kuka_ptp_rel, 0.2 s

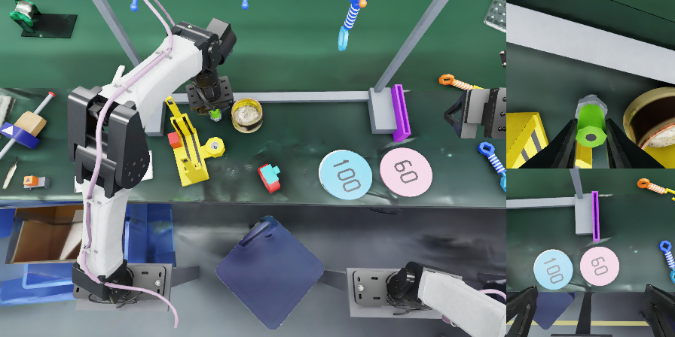R joints -13 76 90 -78 -7 -11, 281 -351 294, 45 3 -89, 0 -100 -3, 90. L joints -24 137 117 -70 0 -40, 422 121 46, -1 0 -100, 28 -96 0, 23. Camera 55 3 715, 30 2 -95, 2 -100 -2

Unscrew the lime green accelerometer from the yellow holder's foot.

L: PTP_REL {A1 0.04, A2 -0.58, A3 -1.10, A4 0.93, A5 0.19, A6 0.03}
L: GRIP(34.8)
